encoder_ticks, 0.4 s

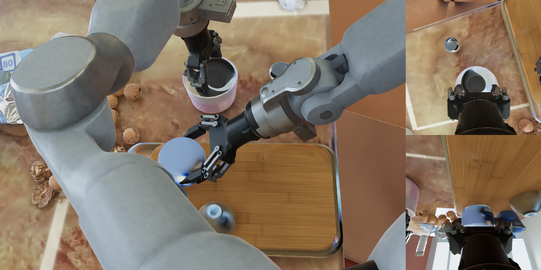R joints -161 -82 80 87 -92 -5 -1, 448 219 73, 17 79 -58, -98 22 1, 86. L joints -9 -69 63 -50 1 -5 72, 626 107 60, 2 -14 -99, -81 58 -10, 72. Camera -42 226 853, 56 -6 -82, -27 -96 -11
214,1121,2956,3033,1001,1990,2032,86,1940,1267,2762,1476,2054,1993,2869,72

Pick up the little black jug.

205,1117,2952,3023,996,1985,2032,44,1927,1268,2792,1474,2029,1993,2856,31
